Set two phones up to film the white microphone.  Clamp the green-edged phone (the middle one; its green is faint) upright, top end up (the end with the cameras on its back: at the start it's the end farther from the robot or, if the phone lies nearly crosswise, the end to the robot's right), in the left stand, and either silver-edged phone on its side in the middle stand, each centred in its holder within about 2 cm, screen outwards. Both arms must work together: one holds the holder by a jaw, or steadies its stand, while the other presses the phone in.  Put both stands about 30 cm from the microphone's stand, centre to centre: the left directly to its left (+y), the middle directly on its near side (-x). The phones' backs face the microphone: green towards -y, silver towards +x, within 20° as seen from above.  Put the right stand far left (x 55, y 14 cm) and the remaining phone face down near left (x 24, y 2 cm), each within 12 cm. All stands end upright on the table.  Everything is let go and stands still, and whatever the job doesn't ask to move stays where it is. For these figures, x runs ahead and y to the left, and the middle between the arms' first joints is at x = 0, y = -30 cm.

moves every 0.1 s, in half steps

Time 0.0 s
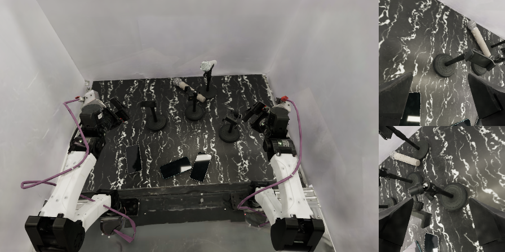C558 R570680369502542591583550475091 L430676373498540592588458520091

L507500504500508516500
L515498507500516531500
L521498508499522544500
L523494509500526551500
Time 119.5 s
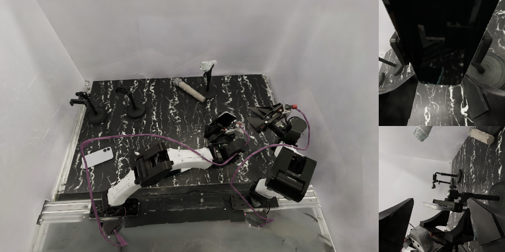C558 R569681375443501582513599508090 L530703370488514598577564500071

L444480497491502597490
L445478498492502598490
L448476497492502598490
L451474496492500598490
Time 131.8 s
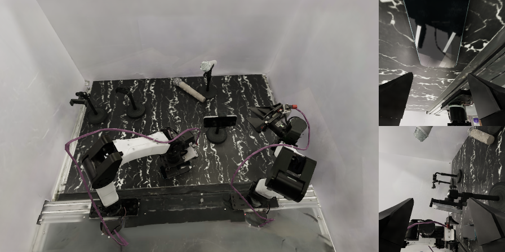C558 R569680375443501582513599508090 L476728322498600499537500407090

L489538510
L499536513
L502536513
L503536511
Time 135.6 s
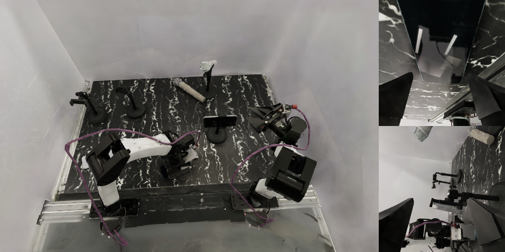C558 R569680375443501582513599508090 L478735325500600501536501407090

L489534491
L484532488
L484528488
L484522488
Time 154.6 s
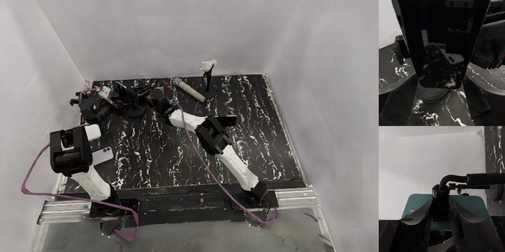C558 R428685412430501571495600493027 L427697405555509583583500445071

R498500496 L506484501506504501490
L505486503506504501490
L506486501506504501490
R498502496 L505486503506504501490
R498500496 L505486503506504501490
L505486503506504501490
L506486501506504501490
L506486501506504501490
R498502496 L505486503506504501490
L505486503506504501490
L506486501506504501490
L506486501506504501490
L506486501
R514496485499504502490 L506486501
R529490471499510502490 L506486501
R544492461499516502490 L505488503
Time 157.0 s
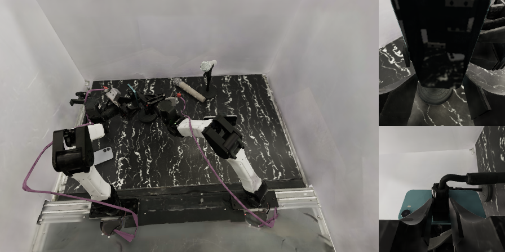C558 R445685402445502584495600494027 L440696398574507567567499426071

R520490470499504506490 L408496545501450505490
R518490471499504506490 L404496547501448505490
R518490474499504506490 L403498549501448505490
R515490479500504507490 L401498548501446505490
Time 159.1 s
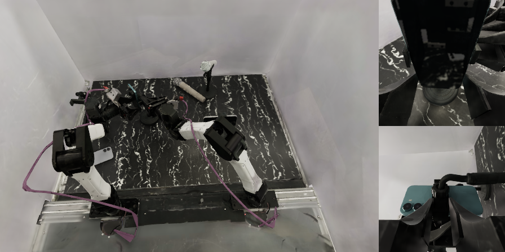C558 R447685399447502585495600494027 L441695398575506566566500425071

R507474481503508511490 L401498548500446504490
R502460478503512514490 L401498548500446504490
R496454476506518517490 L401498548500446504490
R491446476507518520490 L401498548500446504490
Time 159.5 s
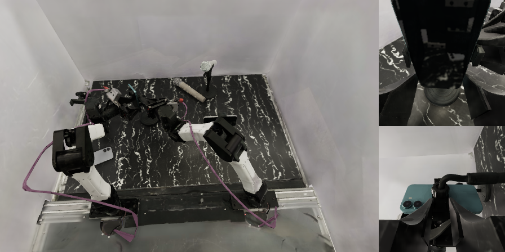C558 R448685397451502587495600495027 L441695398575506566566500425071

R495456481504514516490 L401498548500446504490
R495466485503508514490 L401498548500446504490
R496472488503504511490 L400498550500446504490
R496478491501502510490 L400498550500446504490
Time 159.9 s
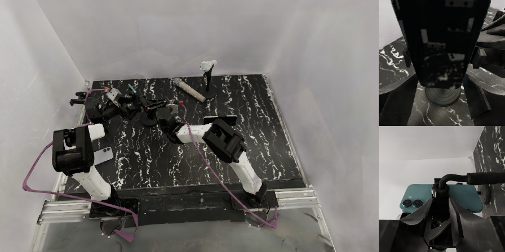C558 R447685397455502589495600495027 L441695398575506565566500424071

R496484491500502507490 L400498550500446504490
R496490491500500507490 L400498550500446504490
R496496491500500504490 L400498550500446504490
R496500491 L400498550500446504490
R496500491 L400498550500446504490
R496498491 L400498550500446504490
R496498491 L400498550500446504490
R496498491 L400498550500446504490
R496498491 L400498550500446504490
R496498491 L400498550500446504490
R496500491 L400498550500446504490
R496498491 L400498550500446504490
R496498491 L400498550500446504490
R496498491 L400498550500446504490
R496498491 L400498550500446504490
R496500491 L400498550500446504490
R496498491 L400498550500446504490
R497500493499500502490 L427498536501458503490
R498500496 L455500520501470503490
R498500496 L459500517499472502490
R498500499 L485500505499484502490
R499500502 L510500492500494500490
R497500498 L507500492500494500490
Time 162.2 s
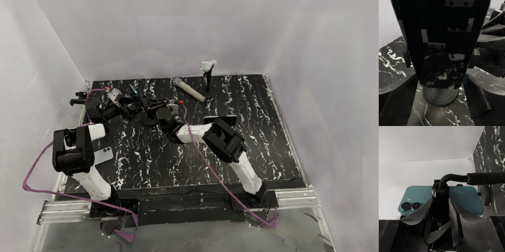C558 R448685397456502590495600495027 L442695397577506564564500423071

R495500497500498500516 L503500495500492500490
R495500497500498500516 L499500495498492499490
R495500497500498500515 L499500495497492501490
R502498504 L500502493497492501490
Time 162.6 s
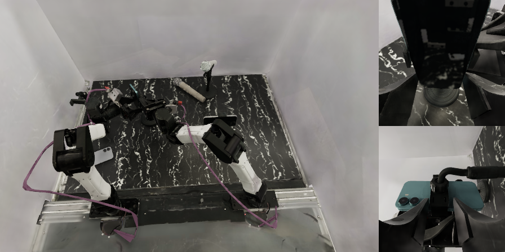C558 R446686395454502589496600495041 L443695397576506564564501423071

R507498509 L498502492498492499490
R507498509 L498502492498492499490
R507498509 L498502492497494501490
R507498509499502502521 L498502492497494501490
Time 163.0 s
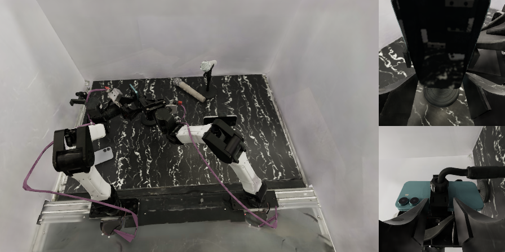C558 R446686395454502589496600495044 L443695397576506564564501424071

R507498509499502502521 L498502492497494501490
R507498509501502503515 L498502492497494501490
R503504507 L501502491497494501490
R503506507 L501502491498494499490
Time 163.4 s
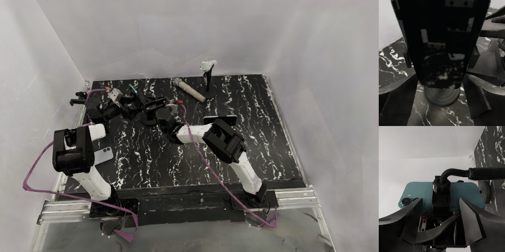C558 R447685396454502589495600496061 L442695398576506565565501424071

R501504505 L502502489
R501504505 L502502489
R519506488 L501502491
R533506473 L501502491
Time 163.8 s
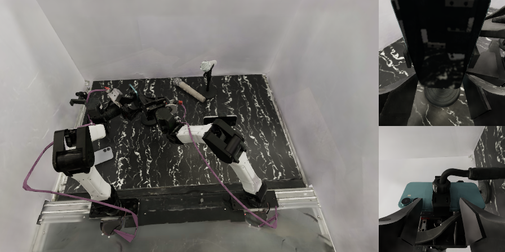C558 R448686395454502589496600495061 L442695398575506566566501425071

R542508462 L501502491
R534496471 L501502491
R528476477502504508529 L501502491
R529472483504506509529 L501502491
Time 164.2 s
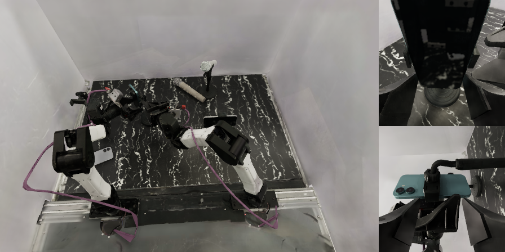C558 R451688389452505588499600493079 L442695397574506567567502425071

R533476485504506509521 L500502493
R532478486504506509500 L500502496
R528482491504506509500
R528484491502506508500
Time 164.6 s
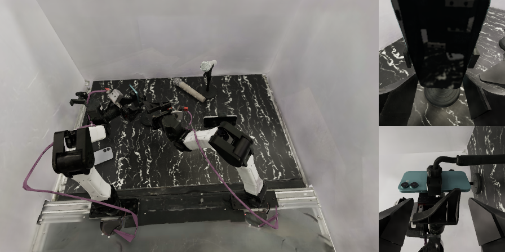C558 R454688386452505587498600493090 L442695397574506567567502426071

R527484493502506508500
R528482491502506508500
R524480496504508509500
R519482500502508508500
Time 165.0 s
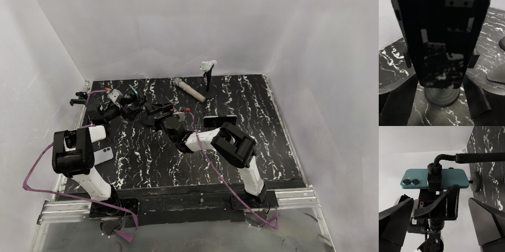C558 R455687384451505587498600494090 L442695397574506567567502426071

R517484503502508508500
R517488506502508508500
R518486509502508508500
R518486509502508508500
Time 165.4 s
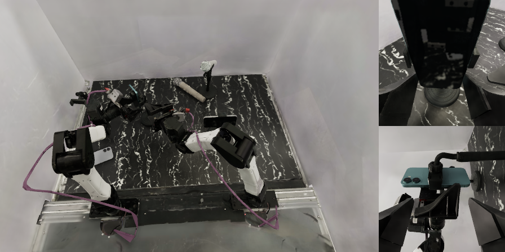C558 R455687384451504587498600494090 L442695397574506567567501426071

R518486509503508507500
R518488509501508505500
R518488509501508505500
R518488509501508505500
R518488509501508505500
R518488509501508505500
R515490509501508505500
R513492510501508505500
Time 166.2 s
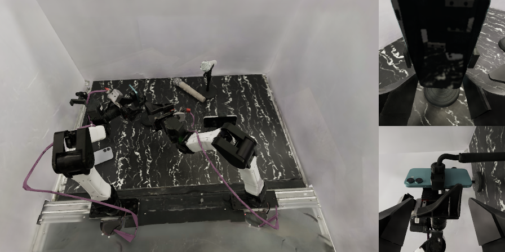C558 R456686384452503588497600495090 L442695397574506567567501426071

R511494509500506504500
R508498507500504504500
R508500507
R508500507
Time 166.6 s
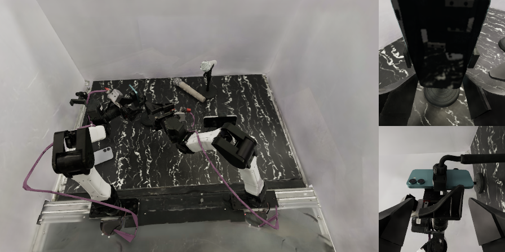C558 R456685384453502588496600495090 L442695397574506567567501426071

R508500507
R506502506
R506502506
R506502506
R506502506
R506502506
R506502506
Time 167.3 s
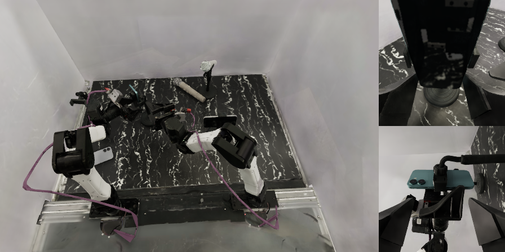C558 R457685384453502588495600495090 L442695397574506567567501426071

R504502505
R504502505
R502502504
R502502504
R502502504
R502502504
R502502504
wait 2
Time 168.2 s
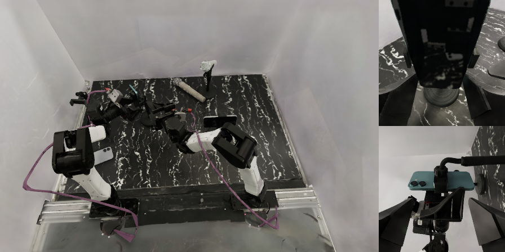C558 R457685385454502589494600495090 L443695397574506567567501426071

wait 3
L510496522503508502490
L518490544509518505490
L524488573509524505490
L525490599513526505490
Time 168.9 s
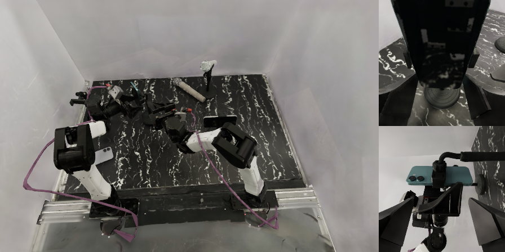C558 R457685385454502589494600495090 L444694401579506561562500421071

L522494607515524507490
L519500605514522508490
L513502580514514508490
L513500580514514508490
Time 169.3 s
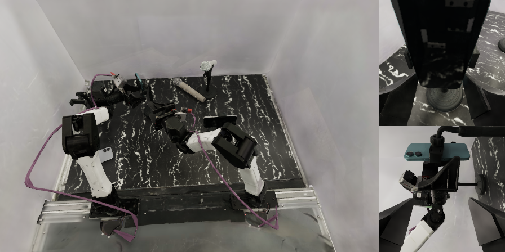C558 R457685385454502589494600495090 L446694414585505553553501415071

L515500584516516508490
L511500574515514507490
L513502580516512508490
L513500580516514508490
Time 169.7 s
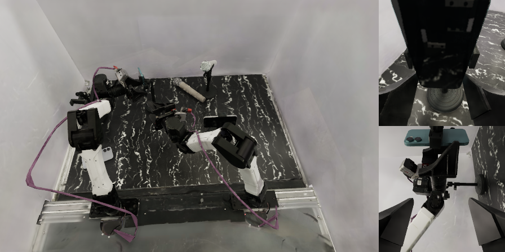C558 R457685385454502589494600495090 L447694423588505546546502411071

L515498591516516508490
L516500594518516509490
L516500578516514508490
L515500565515514507490
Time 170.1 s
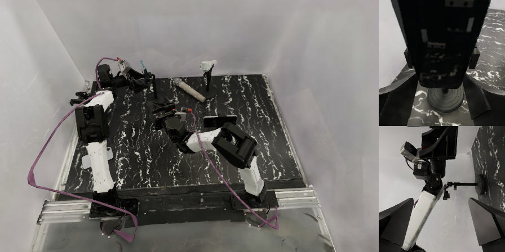C558 R457685385454502589494600495090 L449694435592505540540505408071

L513508552511512504490
L514514543509510505490
L512514531509508505490
L512520526509506505490
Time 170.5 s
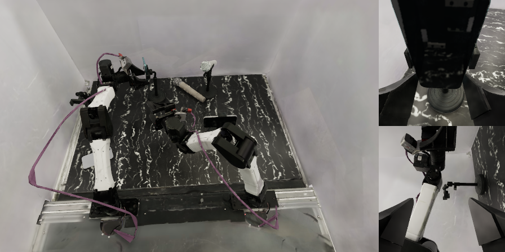C558 R457685385454502589494600495090 L449694440593505536536505407071

L512526523507504504490
L511528525507504504490
L502522524507498504490
L492514525507492504490
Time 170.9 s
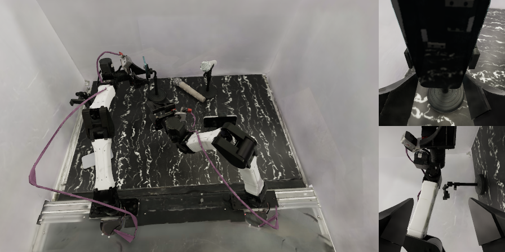C558 R457685385454502589494600495090 L449694442594505534534505406071

L492514521507492504490
L494514522507492504490
L494514522509492505490
L494514522509492505490
L494514522509492505490
L494514522507492504490
L494514522507492504490
L495514520509492505490
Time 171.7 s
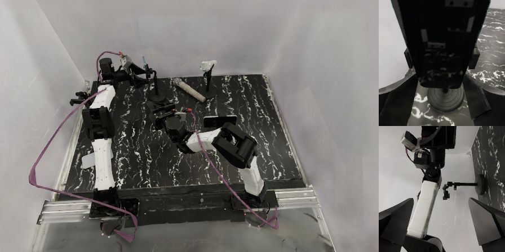C558 R457685385454502589494600495090 L449694442594505534534504406071

L495514520509492505490
L493514519509494505490
L493514519509494505490
L493514519509494505490
L495514520510494503490
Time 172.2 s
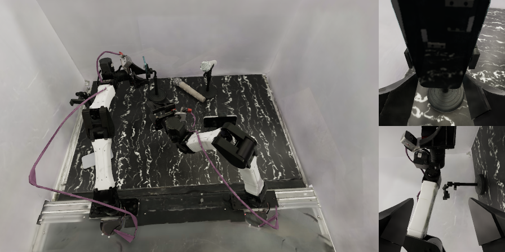C558 R457685385454502589494600495090 L449694442594506534534504406071

L495514520510494503490
L498506511503496502505
L502500501500500500500
L501500503500500500520
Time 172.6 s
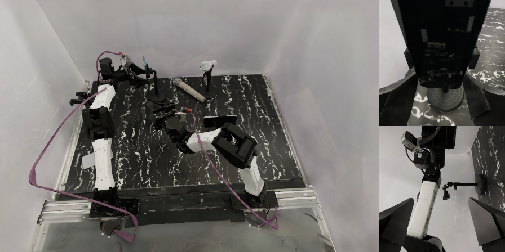C558 R457685385454502589494600495090 L449694442594506534534504406073

L501500503500500500520
L501500503500500500516
hold
L501504503
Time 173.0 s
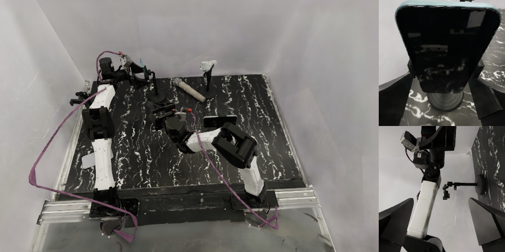C558 R457685385454502589494600495090 L449693442594506534534505406090

L501504503
L502506501
L502508501
L502510501
L502510501
L502510501
L502510501
L502510501
L502510501
L502510501
L502510501
L502510501
L502508501
L502508501
L502510501
L500500496500500500500
L501490491503500499500
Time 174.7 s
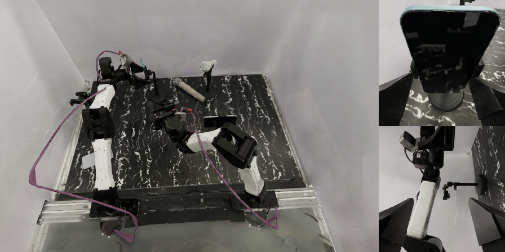C558 R457685385454502589494600495090 L449693442594505534534505406090

L494490487504502500500
L486488480504502500500
L473476479511502502500
L464468478515502502500
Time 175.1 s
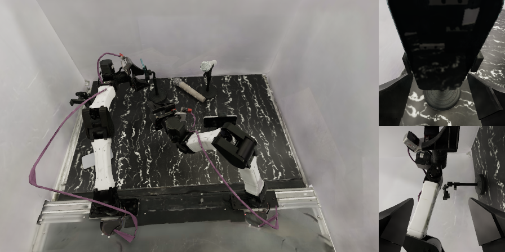C558 R457685385454502589494600495090 L449696440594506533533502406090

L441458474520496502500
L420452470520492502500
L418442465513482501500
L426428467512474500500
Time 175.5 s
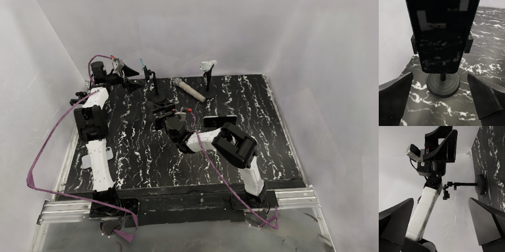C558 R457685385454502589494600495090 L439694437593505538537503407090

L463414452500472496500
L495404446493472491500
L510426460494480494500
L512452479498490496500
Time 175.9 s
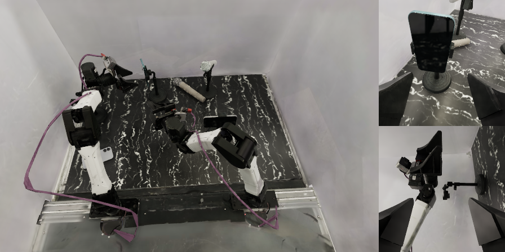C558 R457685385454502589494600495090 L436682429589503546546499411090

L511486497
L507514500
L504516500
L502516501
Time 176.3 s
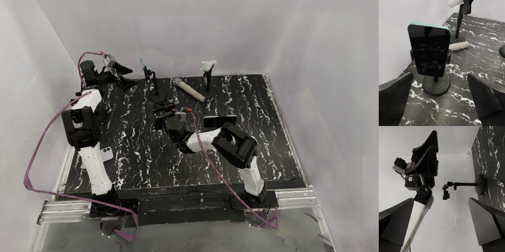C558 R457685385454502589494600495090 L437680429589503546546499411090

L502516501
L502516501
L502516501
L502516501
L502514501
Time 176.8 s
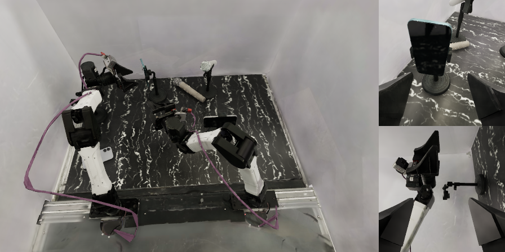C558 R457685385454502589494600495090 L437682429588503547547498412090

L502506501
hold
L500496500
hold
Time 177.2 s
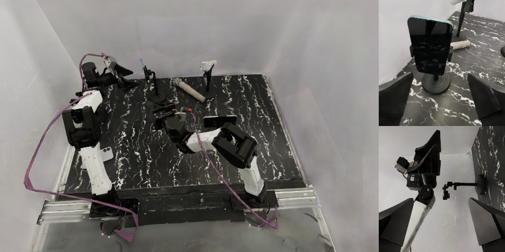C558 R457685385454502589494600495090 L438683429588504548548498412090

hold
hold
L501496498
L501496498
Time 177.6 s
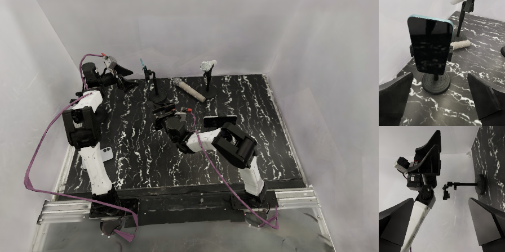C558 R457685385454502589494600495090 L438683429588504548548498412090

L500494500
L500494500
L500494500
L500494500
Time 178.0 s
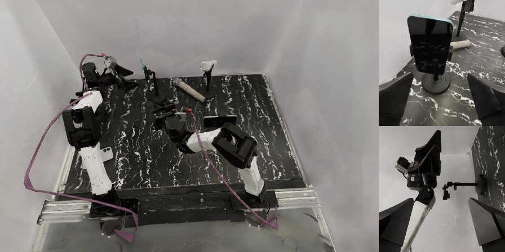C558 R457685385454502589494600495090 L438683429588504548548498412090

L500494500
L500494500
L500494500
L500494500
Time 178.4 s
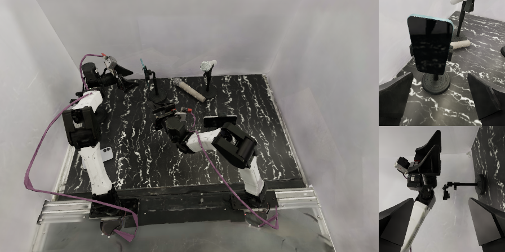C558 R457685385454502589494600495090 L438683429588504548548498412090

L500494500
L500494500
L500494500
L500494500
L500494500
done
